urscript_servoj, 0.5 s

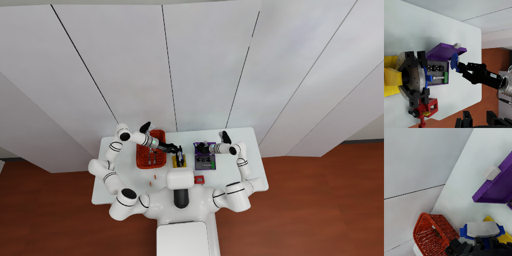R joints 18 102 -87 -106 63 82 71, 370 -109 192, 36 59 -72, -58 -47 -67, 15. L joints -48 -80 88 97 -100 -92 -56, 302 30 338, -2 -70 -71, -1 -71 70, 30. Camera -178 -34 1420, 50 -3 -87, -7 -100 0
servoj([0.3194, 1.7792, -1.5117, -1.8506, 1.1028, 1.4370, 1.2329]) # right
rq_move(192) # right
servoj([-0.8402, -1.4018, 1.5393, 1.6937, -1.7443, -1.5994, -0.9780]) # left
rq_move(132) # left

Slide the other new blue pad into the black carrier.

servoj([0.8425, 1.8857, -1.4735, -1.5354, 1.1239, 1.5563, 1.8180]) # right
rq_move(255) # right
rq_move(130) # left
